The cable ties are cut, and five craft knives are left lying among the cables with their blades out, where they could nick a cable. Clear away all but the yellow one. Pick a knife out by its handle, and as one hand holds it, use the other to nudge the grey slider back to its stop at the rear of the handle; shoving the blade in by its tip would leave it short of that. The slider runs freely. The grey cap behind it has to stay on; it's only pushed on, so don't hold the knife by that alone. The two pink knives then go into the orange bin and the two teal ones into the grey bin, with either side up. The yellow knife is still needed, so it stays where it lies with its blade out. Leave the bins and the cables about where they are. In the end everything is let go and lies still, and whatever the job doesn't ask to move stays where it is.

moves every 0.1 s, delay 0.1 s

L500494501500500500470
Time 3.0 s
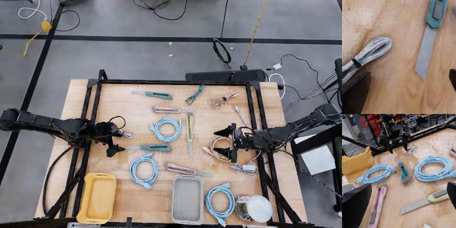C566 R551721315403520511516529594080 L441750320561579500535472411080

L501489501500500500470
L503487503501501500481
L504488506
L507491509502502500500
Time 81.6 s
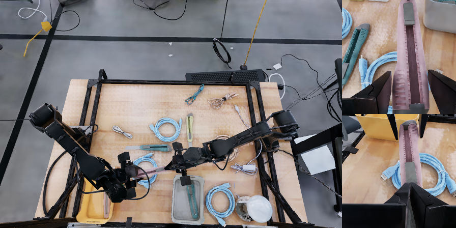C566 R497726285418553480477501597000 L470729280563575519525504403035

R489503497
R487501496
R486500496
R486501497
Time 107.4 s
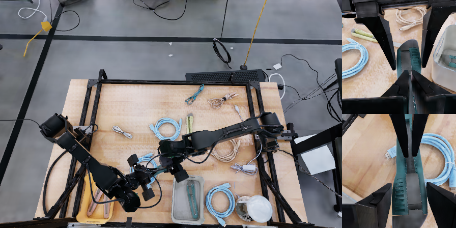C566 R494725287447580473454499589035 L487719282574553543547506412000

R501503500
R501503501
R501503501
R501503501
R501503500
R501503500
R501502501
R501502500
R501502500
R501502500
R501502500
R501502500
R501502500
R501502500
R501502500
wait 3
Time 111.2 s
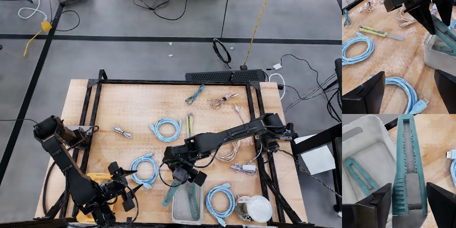C566 R510723273473583451414503552035 L470711273574552543547505412049

R507498494500493500490 L498499499
R504499495500496500490
R504499496500496500490
R504498496500495500490
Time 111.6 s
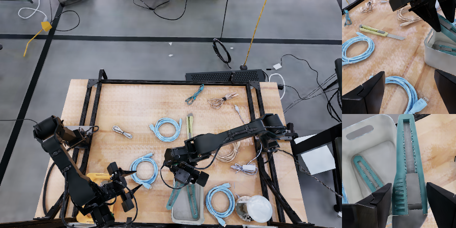C566 R512722271478583449411503545035 L469711272574552543547505412049

R505498496500494500490
R504498496500495500490
R504499496500496500490
R503499497501497500490
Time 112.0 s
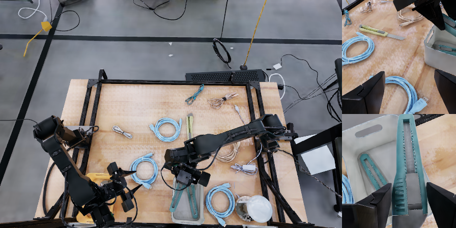C566 R514722269482583447408504539035 L469711272574552543547505412049

R503499497501497500490
R503499497500497500490
R502499498
R501498499500498500490
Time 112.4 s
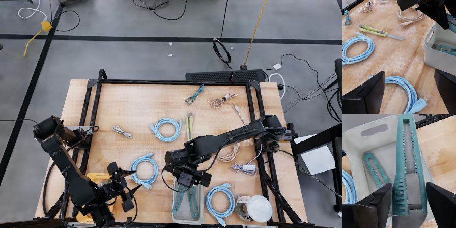C566 R515722268484583447406504535035 L469711272574552543547505412049

R502499499500498500490
R502500498500497500490
R503500498
R502498498500497500490
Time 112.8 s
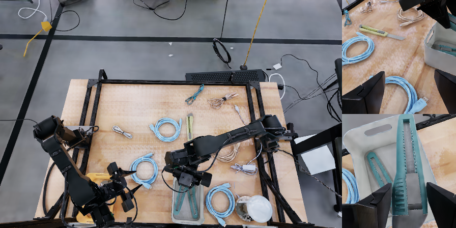C566 R516722267486583447405504532035 L469711272574552543547505412049

R502499498
R502499498500497500490
R502499498
R502499498500498500490
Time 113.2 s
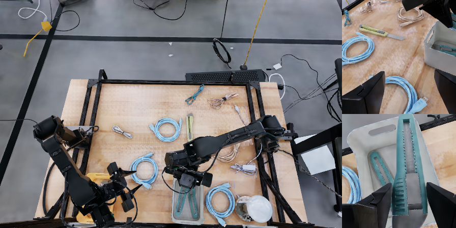C566 R517721266488583446404505529035 L469711272574552543547505412049

R501499498
R501498499500499500490
hold
hold
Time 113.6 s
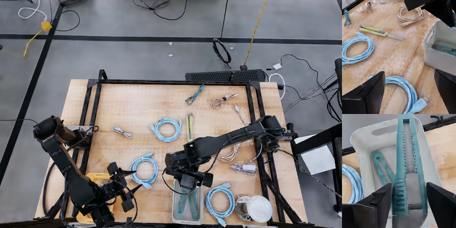C566 R517721266489583446404505527035 L469711272574552543547505412049

hold
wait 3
R500506499502499500490
R500513498504499499490
R499516498505499498490
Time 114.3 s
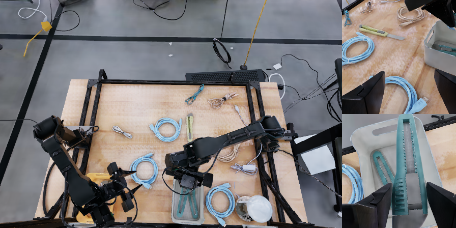C566 R517722266490584447404505526035 L469711272574552543547505412049

R499515499506500498490
R499514499505500499490
R499515499505500499490
R499515499505499499490
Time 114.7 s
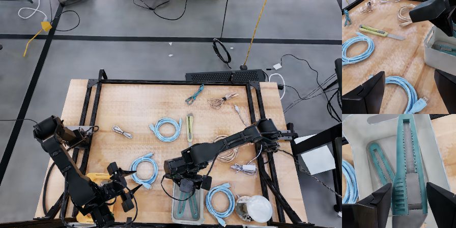C566 R517728265492588453403505525035 L469711272574552543547505412049

R499512499504499499490
R500509499503500499490
R500508500
R500509500
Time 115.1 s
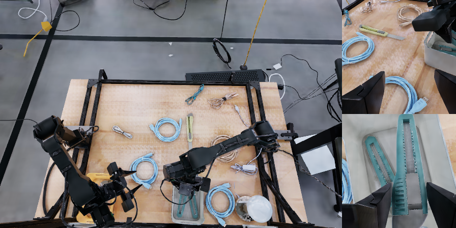C566 R517733264493590458403504525035 L469711272574552543547505412049

R500510500501500500490
R500508500
R500507500502500500490
R500507500
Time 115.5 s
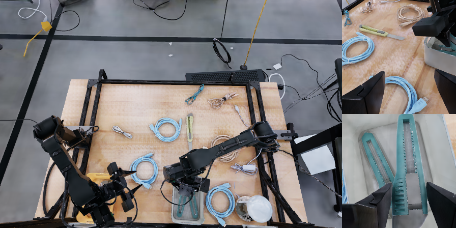C566 R517736264493591459403504525035 L469711272574552543547505412049

R500507501
R500506501
R500505500
R500505500501500499490
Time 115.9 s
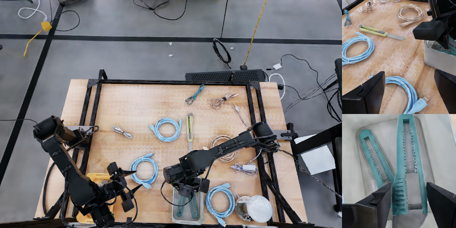C566 R517738264493591460403504525035 L469711272574552543547505412049

R500504500
R500504500
R499504500
R499505500
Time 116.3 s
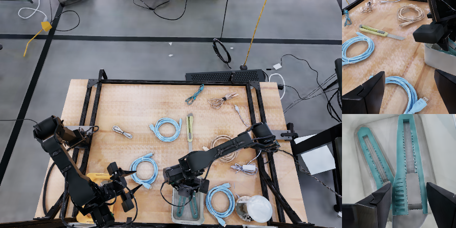C566 R517740264494592460403504525035 L469711272574552543547505412049

R500505500501500500490
R500505501
R501505501
R500504501
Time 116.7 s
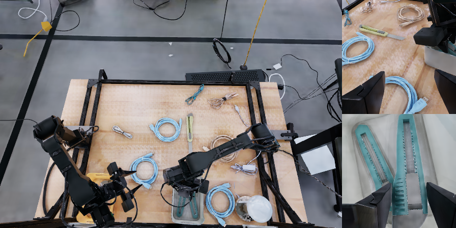C566 R517742264494592461403504524035 L469711272574552543547505412049

R500503500
hold
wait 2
R501501500500500499514
R500500500500500500514
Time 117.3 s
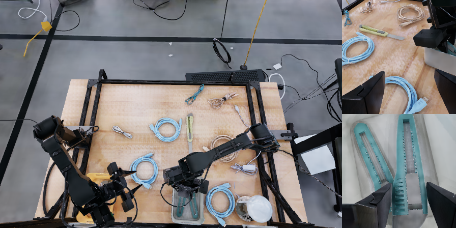C566 R517743264494592461403504524035 L469711272574552543547505412049

R500499501500500500512
hold
hold
hold
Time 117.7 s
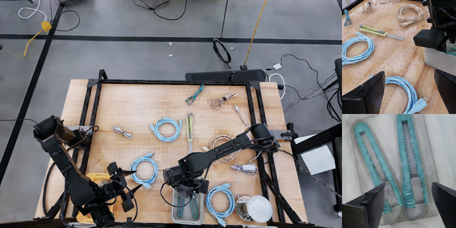C566 R517743264495592461403505524047 L469711272574552543547505412049

hold
R500494500
R499488500
R499485500
R500484499
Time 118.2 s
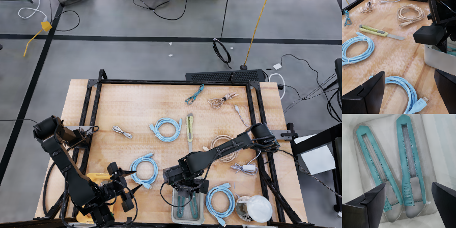C566 R517740264494592461403504524047 L469711272574552543547505412049

R500486500
R500486500
R500486500
R501486500
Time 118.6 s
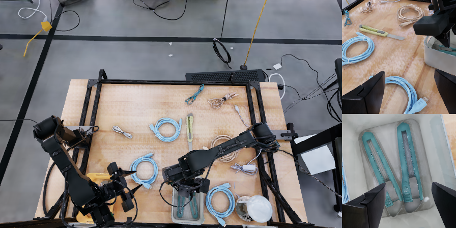C566 R517734264494592461403504524047 L469711272574552543547505412049

R500486500
R500486500
R500485500
R500486500
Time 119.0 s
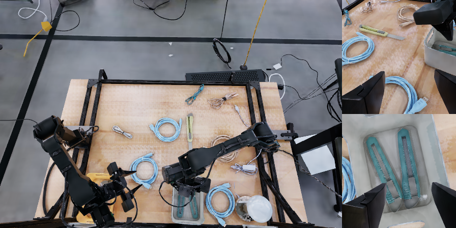C566 R516728264494592461403504524047 L469711272574552543547505412049

R500490500
R501496500
hold
hold
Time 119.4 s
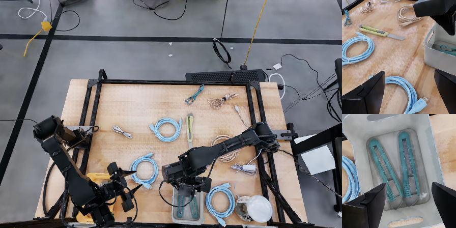C566 R517725264494592461403504524047 L469711272574552543547505412049

hold
hold
hold
hold
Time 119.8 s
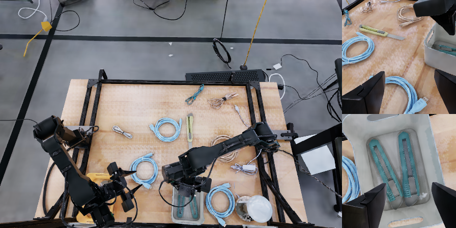C566 R517725264494592461403504524047 L469711272574552543547505412049

hold
hold
hold
hold
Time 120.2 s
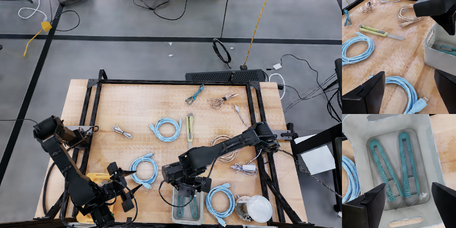C566 R517725264494592461403504524047 L469711272574552543547505412049

hold
hold
hold
hold
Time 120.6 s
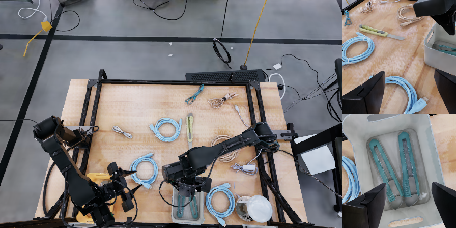C566 R517725264494592461403504524047 L469711272574552543547505412049

done
